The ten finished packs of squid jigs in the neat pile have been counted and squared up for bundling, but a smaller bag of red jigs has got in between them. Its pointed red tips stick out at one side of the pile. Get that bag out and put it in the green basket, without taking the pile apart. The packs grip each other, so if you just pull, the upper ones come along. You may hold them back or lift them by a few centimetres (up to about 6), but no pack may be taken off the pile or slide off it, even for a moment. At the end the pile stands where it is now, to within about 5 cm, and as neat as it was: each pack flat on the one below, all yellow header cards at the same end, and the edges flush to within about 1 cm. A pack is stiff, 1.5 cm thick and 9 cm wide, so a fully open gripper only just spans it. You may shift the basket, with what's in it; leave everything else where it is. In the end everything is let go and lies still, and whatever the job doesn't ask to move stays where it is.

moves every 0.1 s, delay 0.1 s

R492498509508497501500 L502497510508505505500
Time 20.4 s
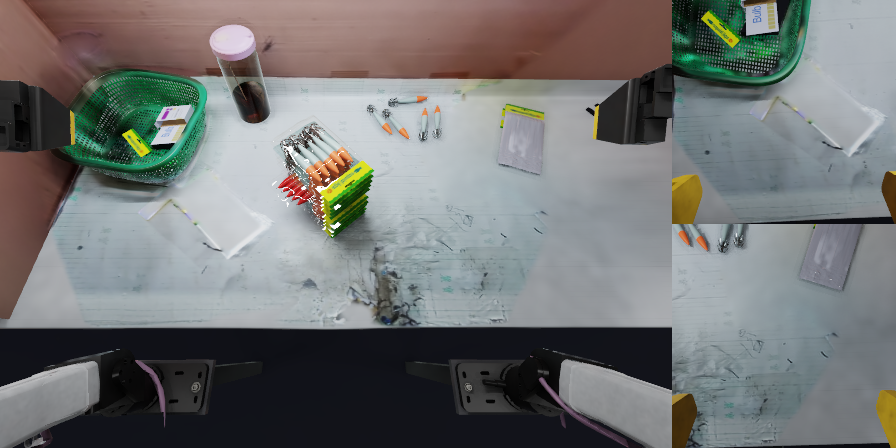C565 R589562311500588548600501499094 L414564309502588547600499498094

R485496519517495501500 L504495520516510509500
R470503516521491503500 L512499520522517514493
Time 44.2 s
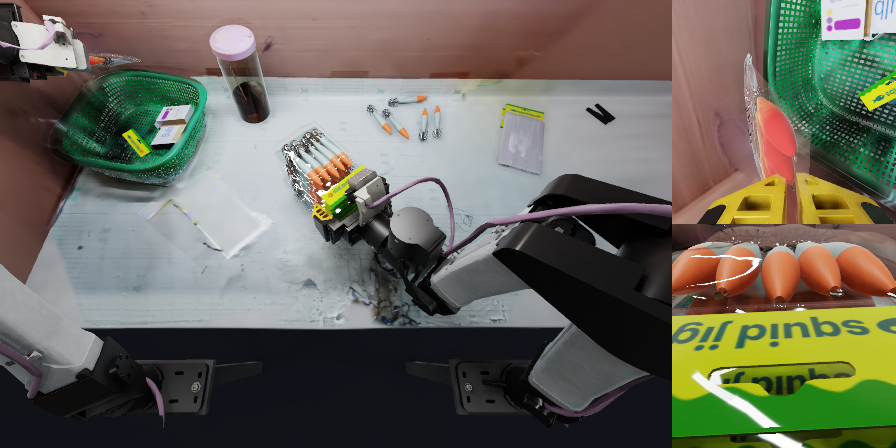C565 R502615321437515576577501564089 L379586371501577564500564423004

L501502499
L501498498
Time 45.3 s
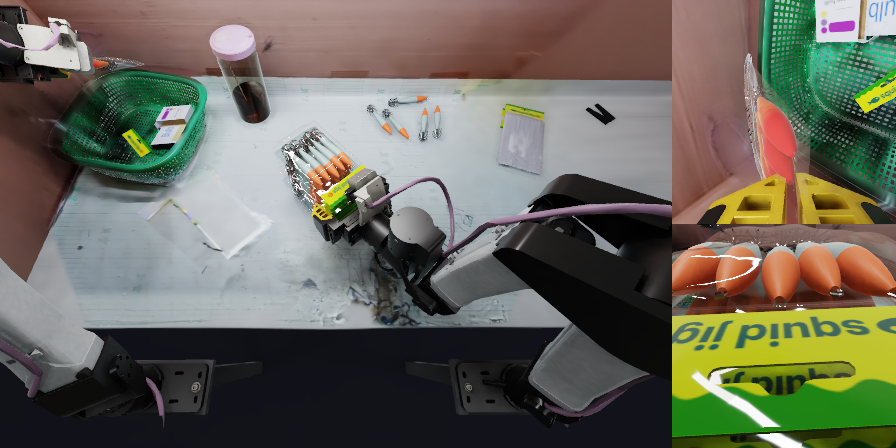C565 R502615321437514576577501564089 L380587371501578562500562422004

L500541499
R502509499498500497500 L500539500502501501497
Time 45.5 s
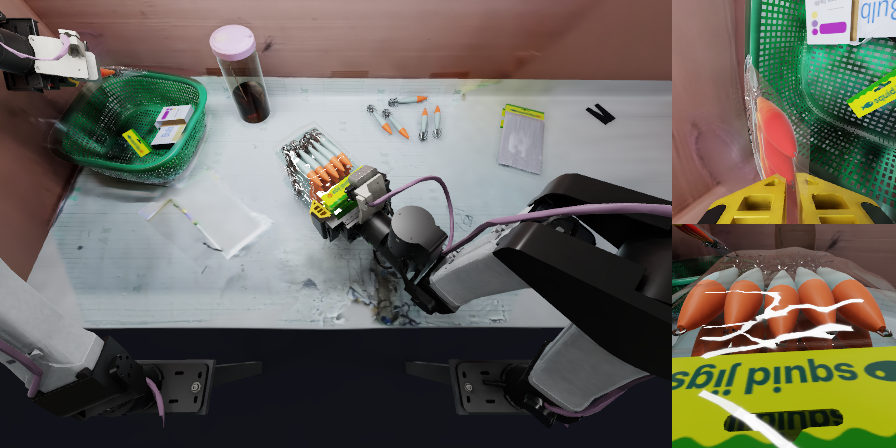C565 R501611322436509577577501564093 L380595370502580560501560420004

R504519497495500494500 L499521504506501502497
R505520495495500494500 L498515507508501503497
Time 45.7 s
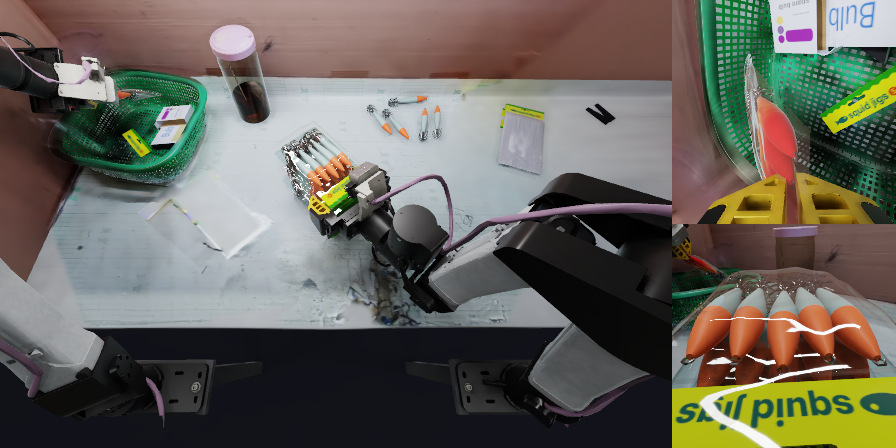C565 R500610323436507577577502564093 L381605368504583556502556417004

R506519494495500494500 L498516507508502503497
R506517494495500495500 L499515505507502503497
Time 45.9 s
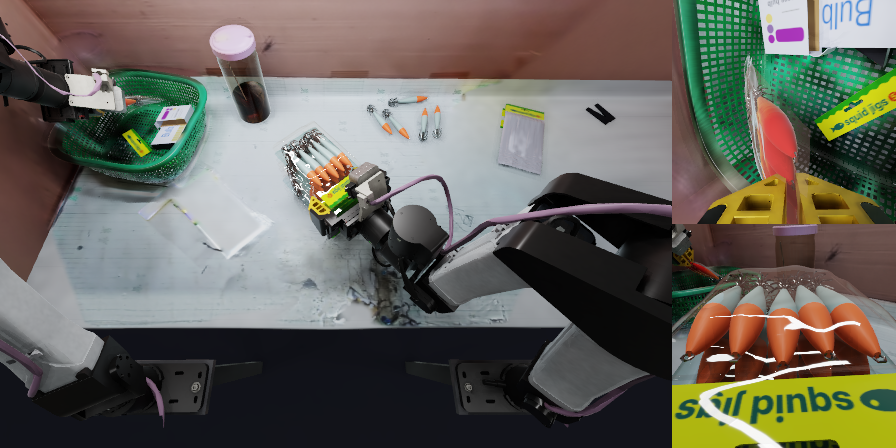C565 R501611322436507577577501564093 L381609369503582557501557418004

R507513493496500496500 L499521504506502503497
R508510492497500496500 L500525506506502502497
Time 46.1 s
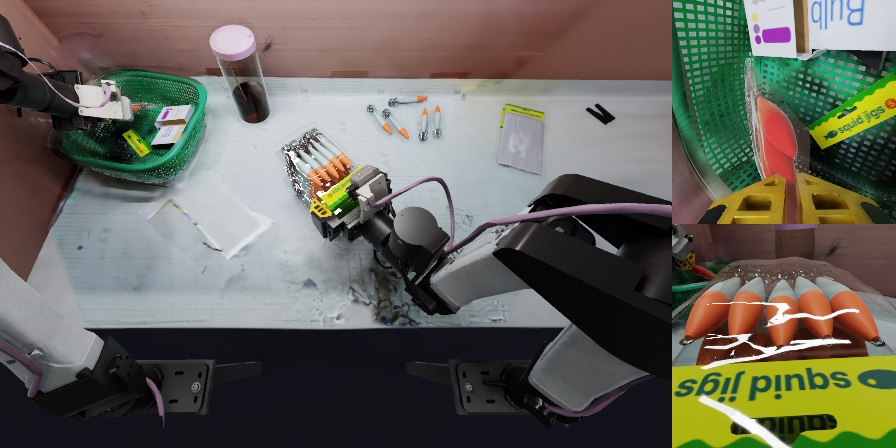C565 R501612322436509577577501564093 L381614369503581558501558419004

R507509492497500496500 L500521505505502502497
R508507491498500497500 L500520504504502502514
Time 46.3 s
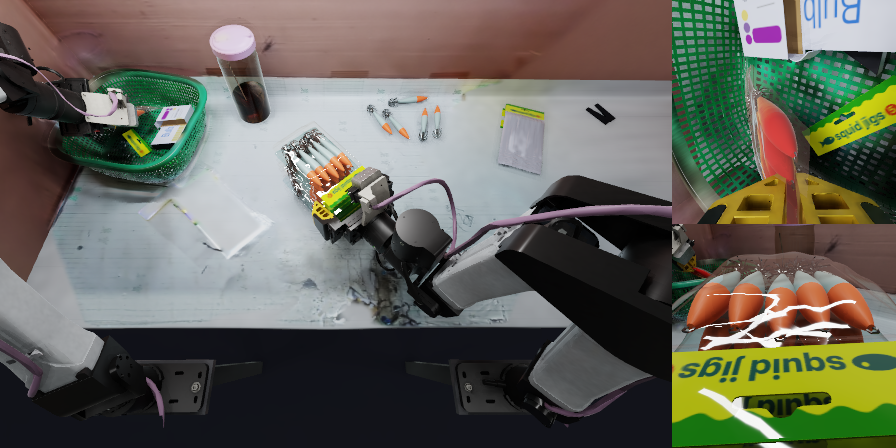C565 R502612321436509577577501564093 L381617369502580559501559419004

R510507489498500497500 L500521503504502501506
R513507485498500497500 L500522501503502501512
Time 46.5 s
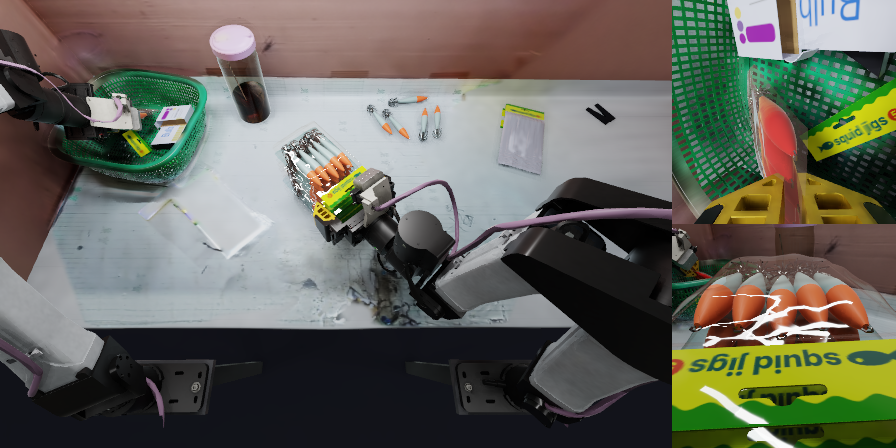C565 R503612320436510576577501564093 L380619370502579561500561421009

R514504484 L501524499501502500506
R515502483 L502522499500502500516
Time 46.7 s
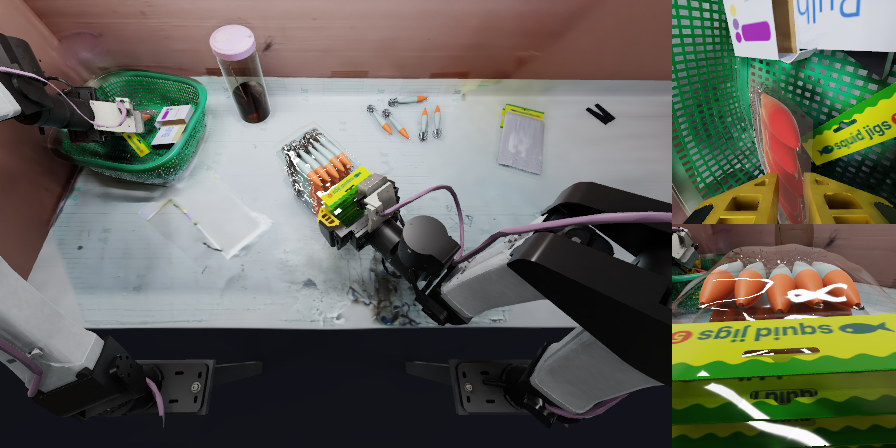C565 R505613318436511576577501564093 L380621370501578562500562422012

R516503482 L502521498500503500511
R517504482498500498500 L502517494500503500517
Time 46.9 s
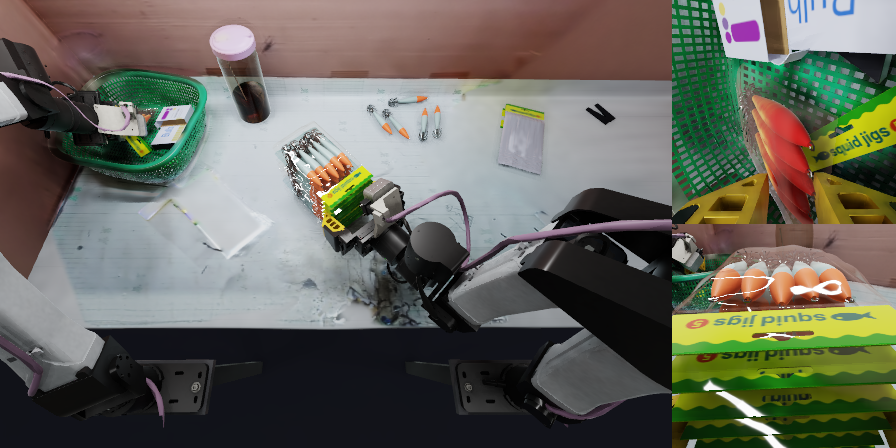C565 R507612315436511576577501564093 L380624370501578562500562422026

R517504482498500498500 L502514490500503500511
R516502483 L503498487500503500510
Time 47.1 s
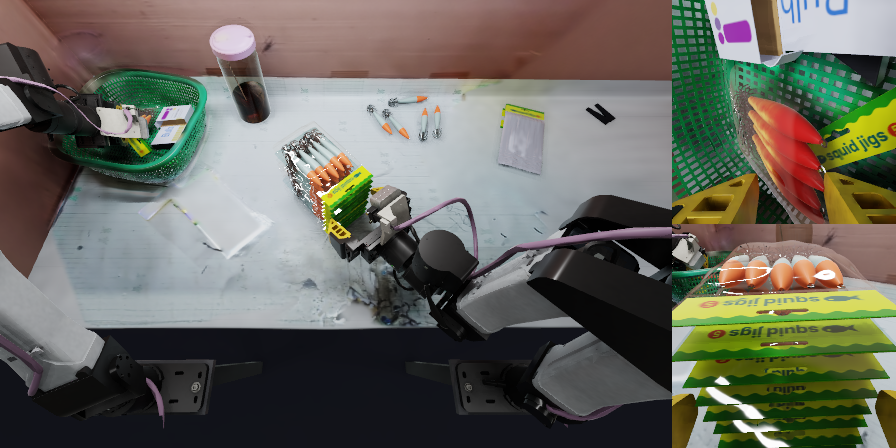C565 R510612312436512576577501564093 L380625370501578562500562422036

R515503484498500498500 L502480485
R511504487498500498500 L500461485
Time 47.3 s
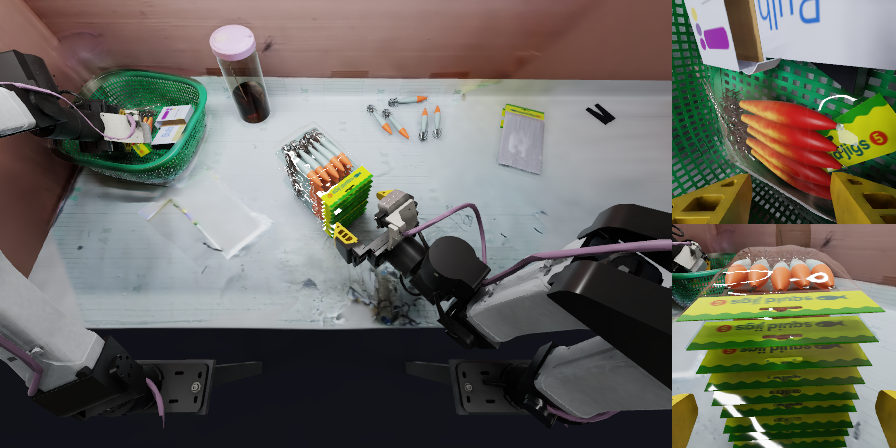C565 R512611310436512576577501564093 L381627368502579561499561421042

R508503490 L500447484
R506505493498500498500 L500442486
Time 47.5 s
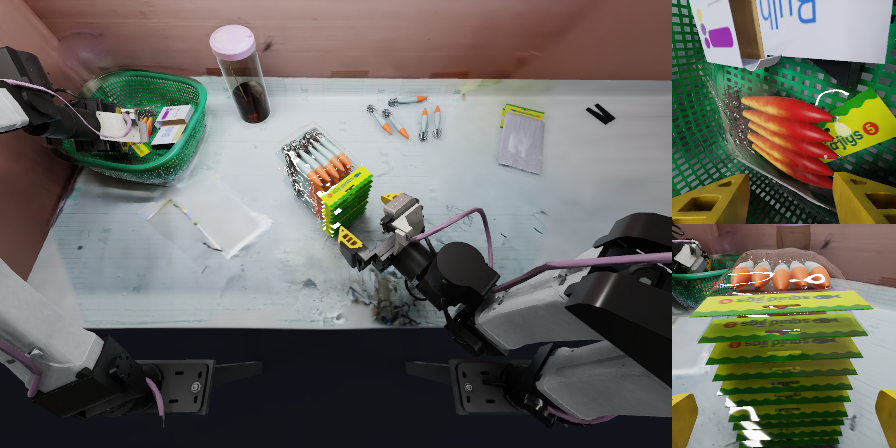C565 R513610308436511576577501564093 L381624367502580561499561420043

R506508495498500497500 L500443488
R505509496497501497500 L502451487
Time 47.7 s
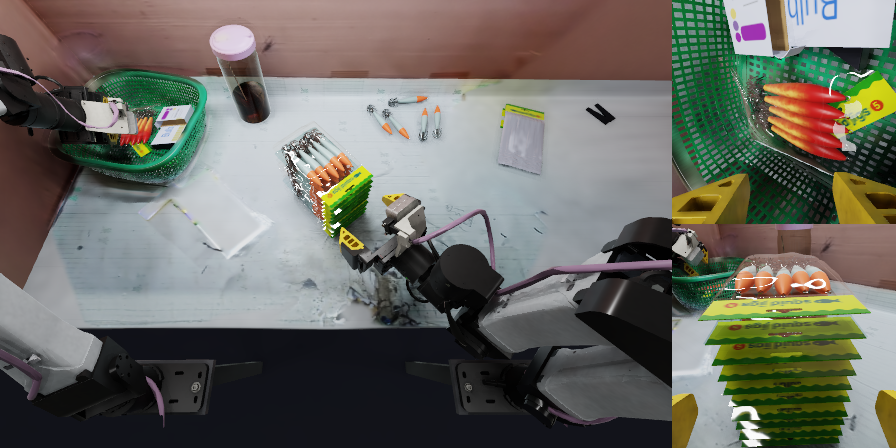C565 R514610307436510576577501564093 L380615366501578562499562422043

R504510497497501497500 L502461485
R503509498497500497500 L503467486
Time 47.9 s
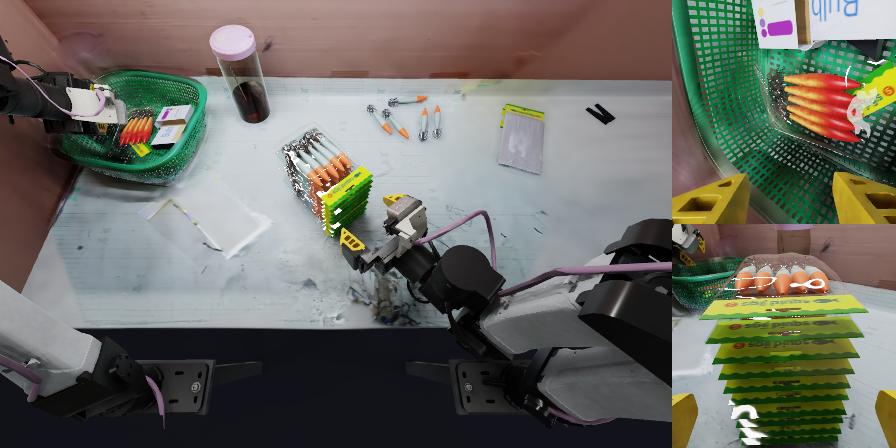C565 R514609307436510576577501564093 L380609366501578563499563422043

R504511498497500497500 L502473487
R503511498497500497500 L502474489
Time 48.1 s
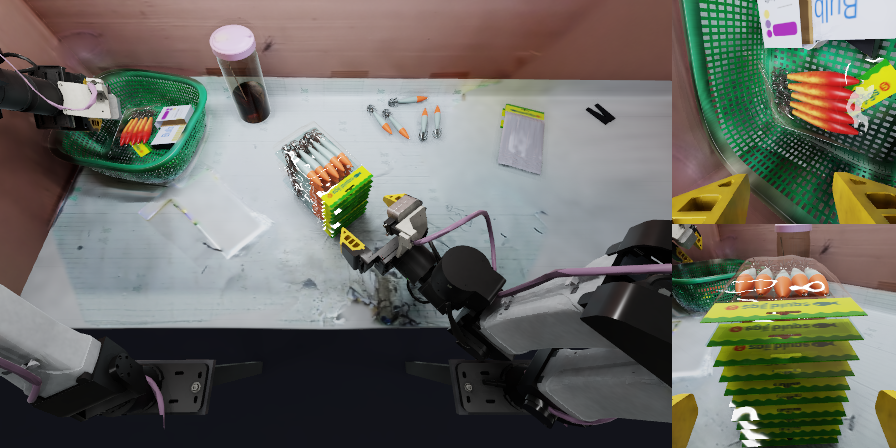C565 R514609307436510576577501564093 L380606365501579562499562421043

R503511498497500497500 L502475490
R502509499497500497500 L502474491
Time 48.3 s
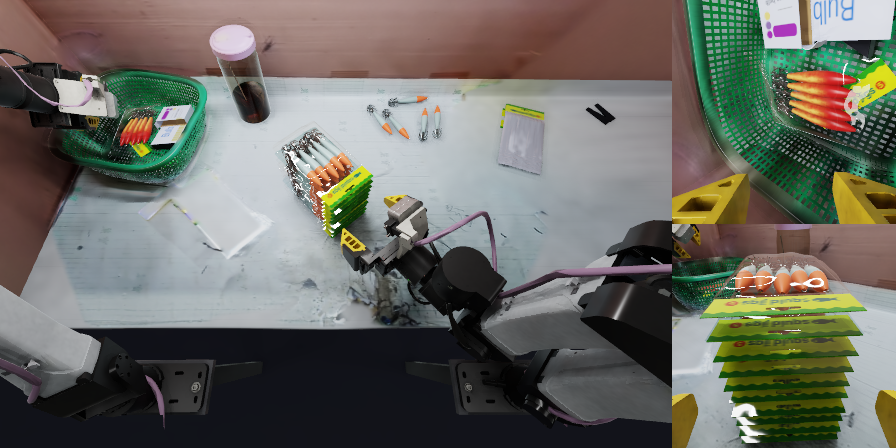C565 R514610306436510576577501564093 L380605364502579561499561421043

R502507499498500498500 L501473492
R501505500 L501473492
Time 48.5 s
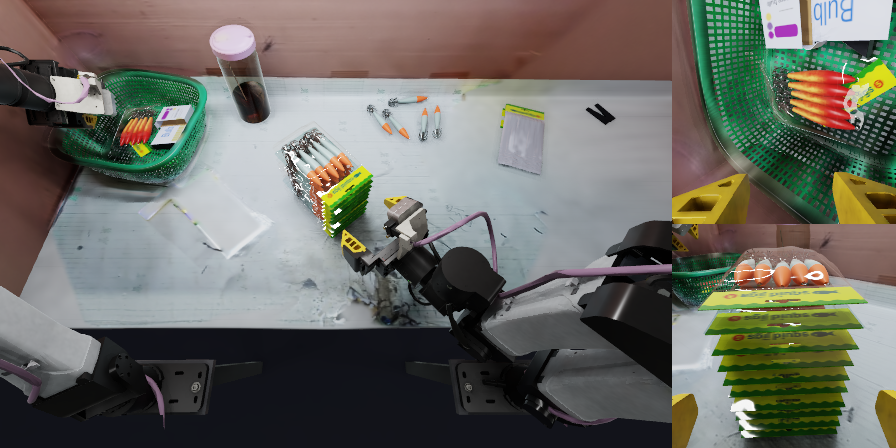C565 R515611306436512576577501564093 L380604364502580560499560420043

L501473492503502500500
L501475492
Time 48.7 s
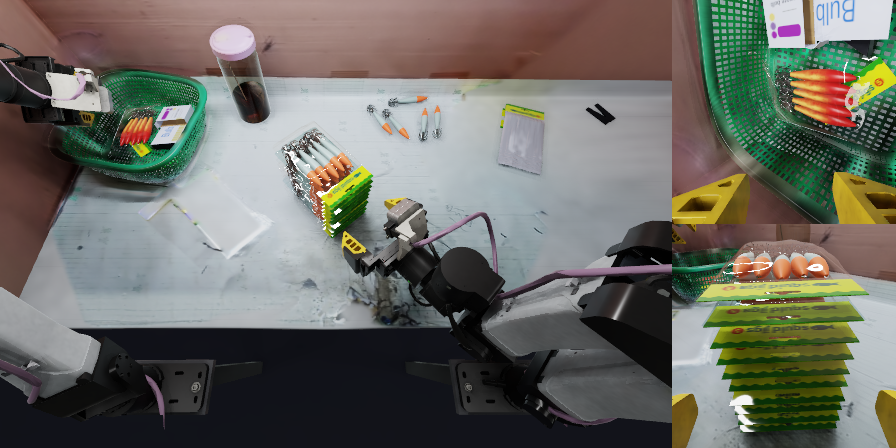C565 R515612306436513576577500564093 L380602363502580560499560420043

L501478493
L501481493502502501500
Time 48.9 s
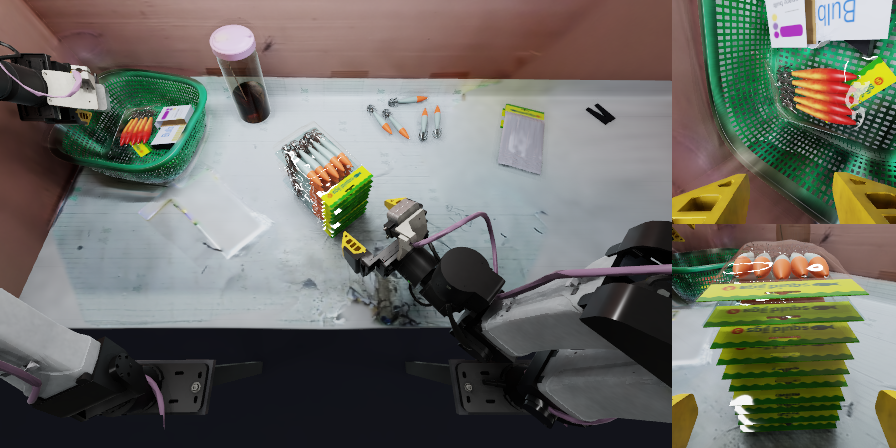C565 R515612306436513576577500564093 L380600363502580560500560420043

L502482494502502501500
L501483494503502501500
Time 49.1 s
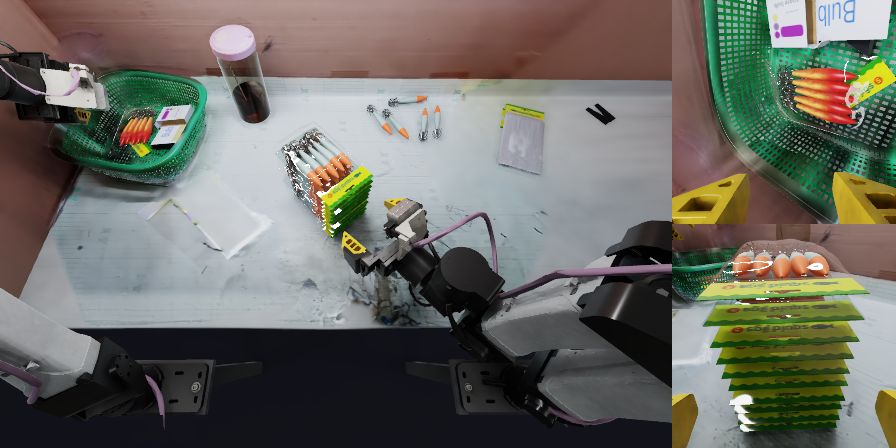C565 R515612306437514576577500564093 L380600363503580560500560420043

L501483495503502501500
R500498500 L501485496503501501500
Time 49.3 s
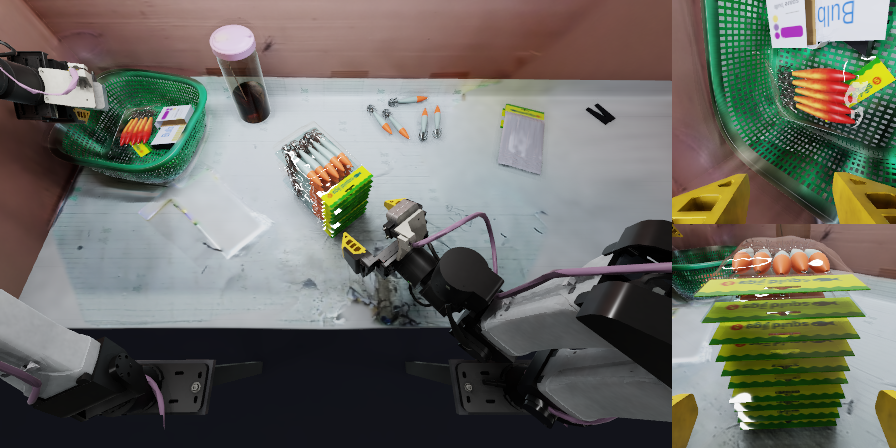C565 R515612306437514576577500564093 L380599362503580561499561420043

R500498500 L501492497
R499498500 L501499498
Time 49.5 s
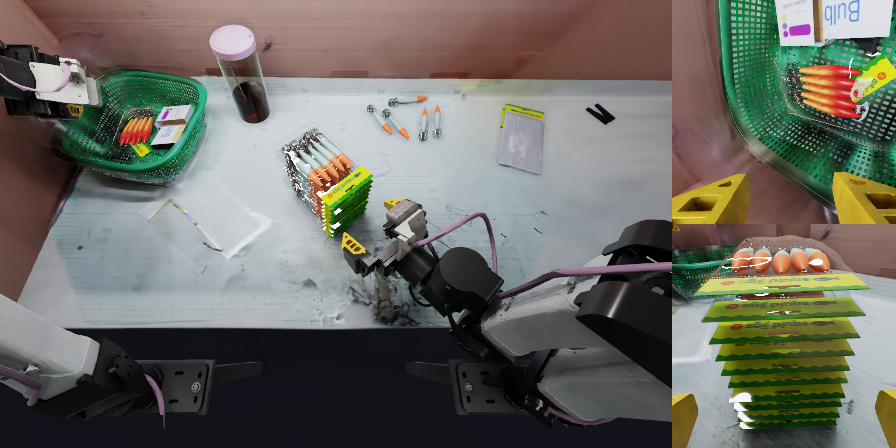C565 R515612306437514576577500564093 L380595362502578562498562422043

R500498500 L501504499
L500506499
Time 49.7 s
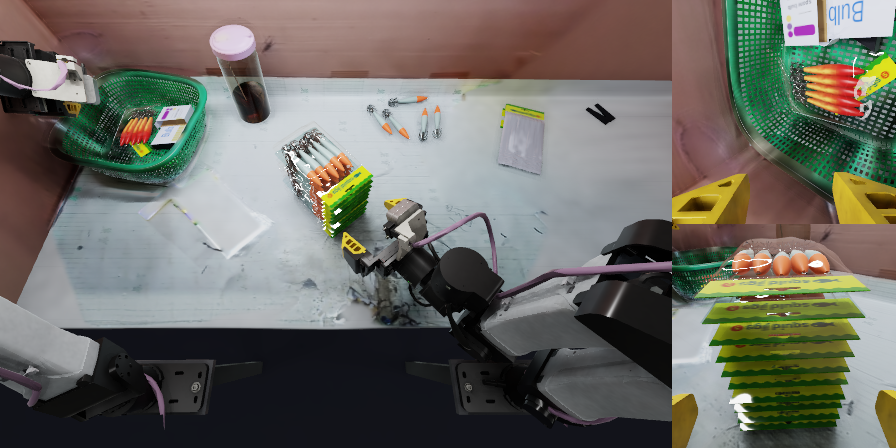C565 R515612306437514576577500564093 L380594362502578563498563422043

L500506499
L500506499
L500506499
L500505499
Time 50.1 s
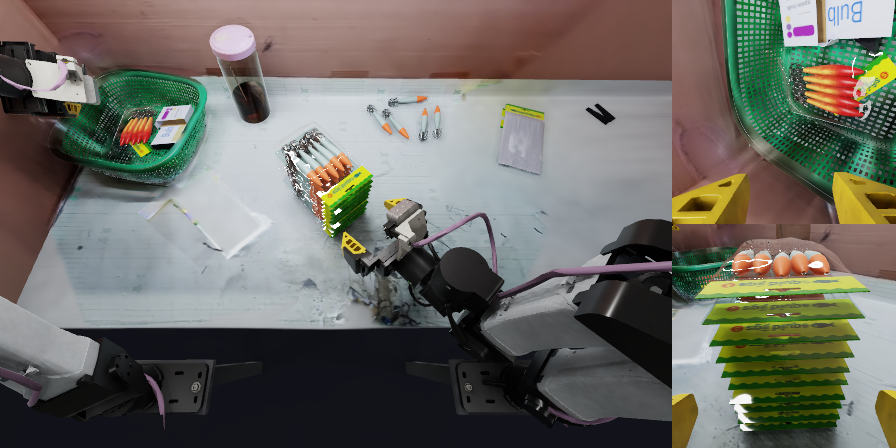C565 R515612306437513576577500564093 L380594362502578563498563422043

L500503500
L500502500
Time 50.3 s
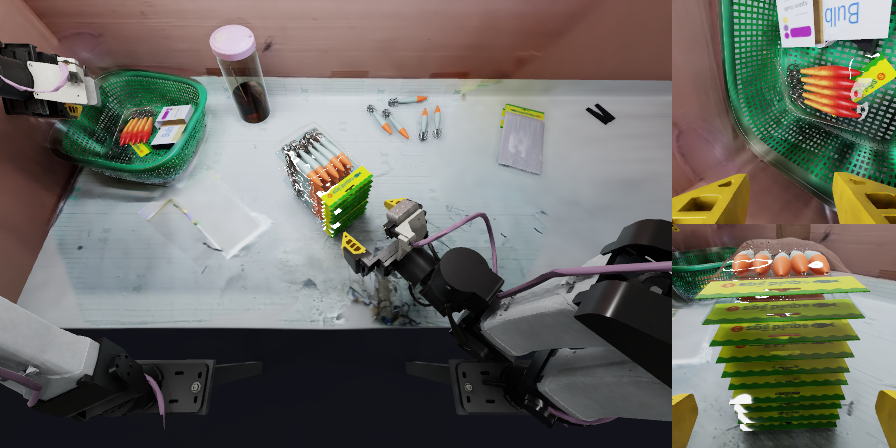C565 R515612306437513576577500564093 L380595361502578563498563422043

L499502500
L499502500
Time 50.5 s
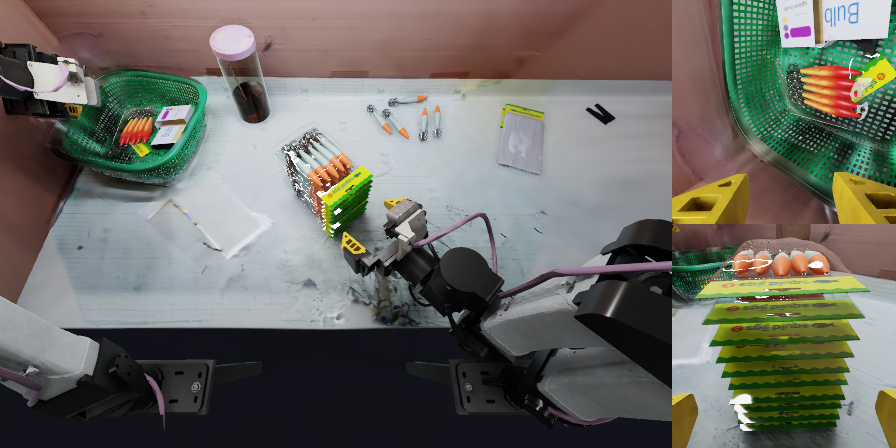C565 R515612306437513576577500564093 L380595361503578562498562422043

hold
hold
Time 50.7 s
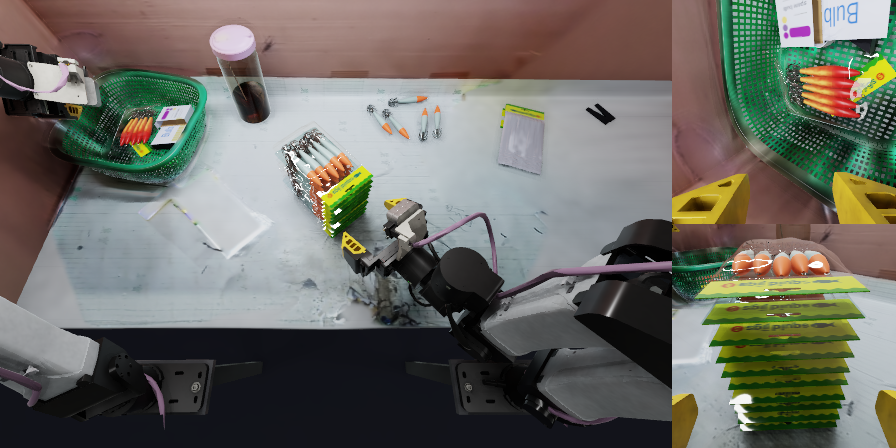C565 R515612306437513576577500564093 L380595361502578562498562422043

hold
hold
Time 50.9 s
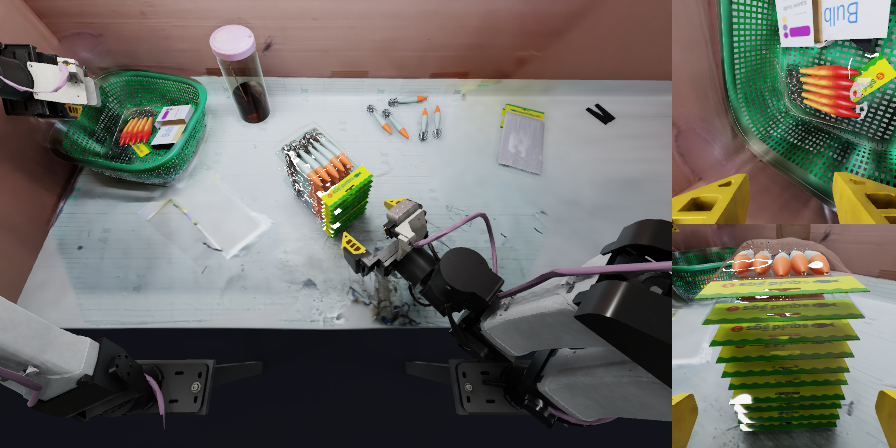C565 R515612306437513576577500564093 L380595361502578562498562422043

hold
hold
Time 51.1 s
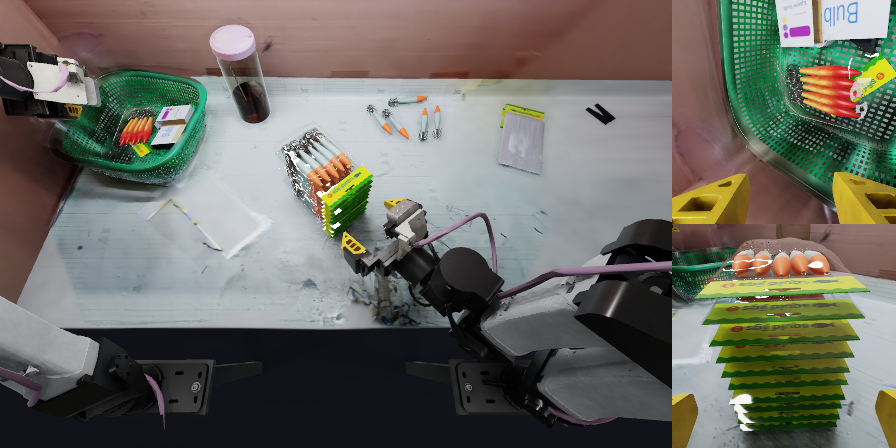C565 R515612306437513576577500564093 L380595361502578562498562422043

hold
hold
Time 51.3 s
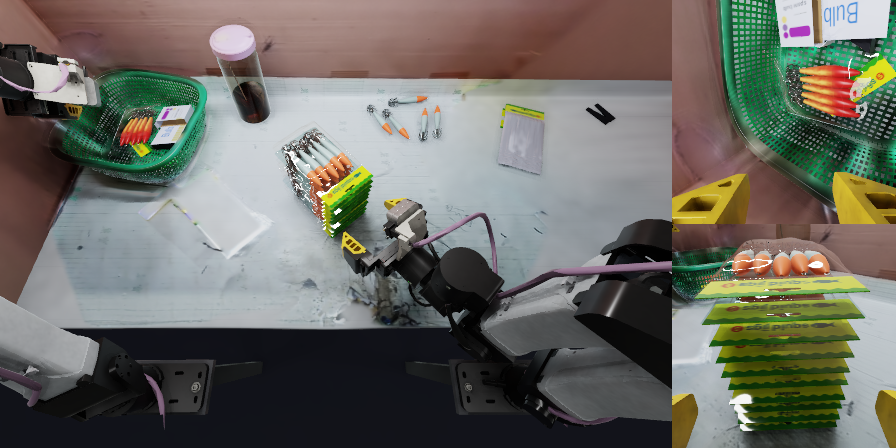C565 R515612306437513576577500564093 L380595361502578562498562422043

hold
hold
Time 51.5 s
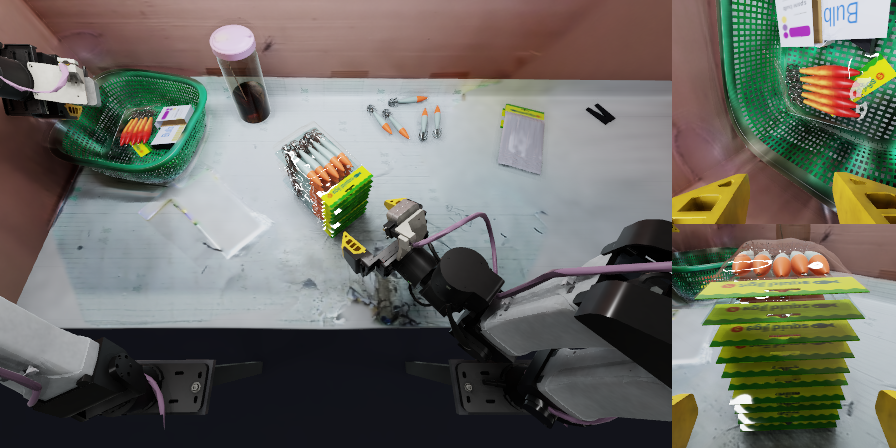C565 R515612306437513576577500564093 L380595361502578562498562422043

done
